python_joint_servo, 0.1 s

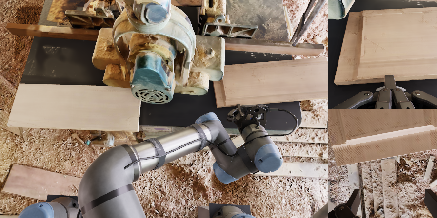R joints -122 -134 -50 -89 95 -121, 598 -830 46, 0 11 -99, 100 -4 -1, 88. L joints -151 -134 -77 -32 134 -54, 441 -349 19, 77 5 -64, 7 -100 0, 0. Camera 103 -94 878, 35 4 -94, 5 -100 -3
right.servo_j([-2.127, -2.338, -0.881, -1.554, 1.664, -2.106])
right.gripper.move(0.088)
left.servo_j([-2.628, -2.340, -1.344, -0.550, 2.341, -0.943])
left.gripper.move(0.000)

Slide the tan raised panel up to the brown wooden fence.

left.servo_j([-2.606, -2.352, -1.328, -0.538, 2.330, -0.917])
